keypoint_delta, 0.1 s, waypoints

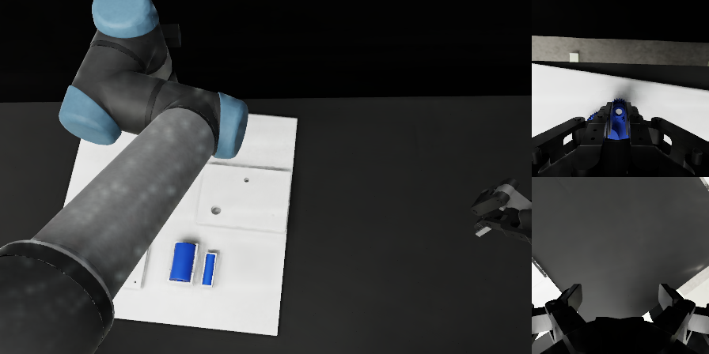R 271 539 117, 2 100 1, 77 -1 -64, 85. L -175 810 422, 0 100 0, 100 0 4, 14. Camera 848, 0 93 36, 100 0 0

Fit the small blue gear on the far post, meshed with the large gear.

R500500500 L501499501512500500484500499
